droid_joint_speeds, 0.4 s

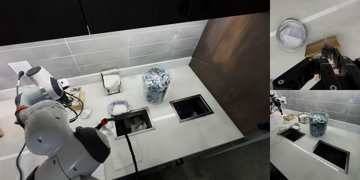R joints 40 41 -16 -73 6 117 45, 669 349 117, 7 -5 -100, 34 94 -2, 17. Camera 143 -2 855, 60 -13 -79, -20 -98 0

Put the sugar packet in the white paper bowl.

[0.09, -0.33, 0.02, -0.52, -0.07, 0.20, -0.13, 0.84]
